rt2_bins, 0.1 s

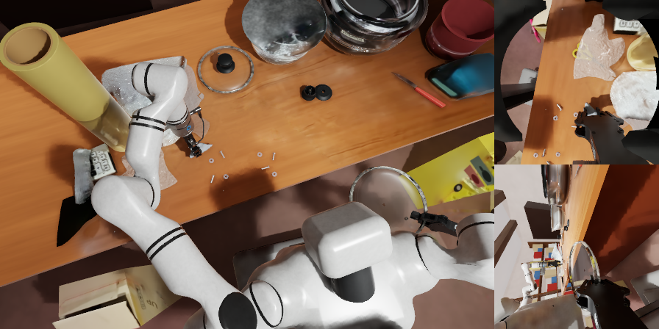R 66 -312 19, 63 71 -33, -21 -25 -95, 8. L 409 237 40, -3 -2 -100, 95 30 -4, 30. Camera 94 164 801, 29 -8 -95, -26 -97 0

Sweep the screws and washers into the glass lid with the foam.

0 129 131 123 126 130 128 255 128 128 128 128 128 128 177
